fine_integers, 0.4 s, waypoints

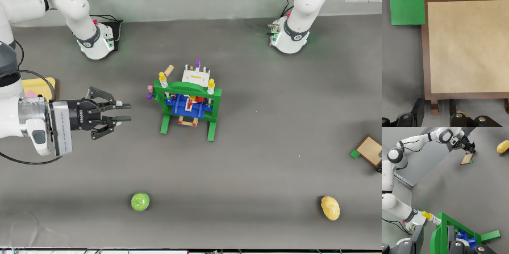R 597 -156 507, -22 87 -44, 72 -16 -67, 29. L 677 841 16, 1 1 -100, -68 74 0, 29. Camera 827 39 1061, -32 -4 -95, 0 100 -4
59682,-15570,50674,-18098,-9495,-3001,2892,67741,84056,1564,-11367,29156,37,2945

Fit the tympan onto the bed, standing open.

59685,-15573,50670,-18098,-9472,-3017,2937,68278,84264,1313,-11193,28992,207,2980
